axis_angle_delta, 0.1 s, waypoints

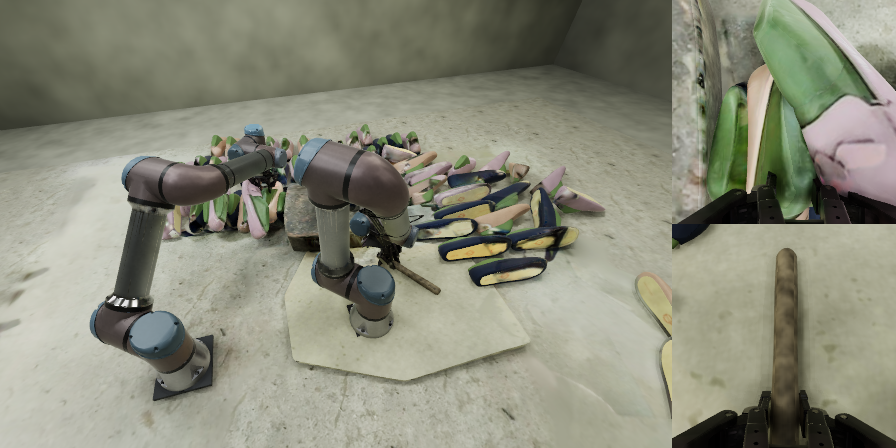R 197 -475 -59, -36 -24 -90, -52 85 -2, 29. L 705 -22 19, 0 0 -100, 24 97 0, 33. Camera -480 -52 890, 70 -19 -69, -26 -97 0

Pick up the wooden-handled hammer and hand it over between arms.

right position: -0.1 0.0 -0.1; gripper: 0.0
left position: 0.0 0.1 -0.1; rotation: 0.26 -0.94 -0.19 0.1; gripper: 0.0
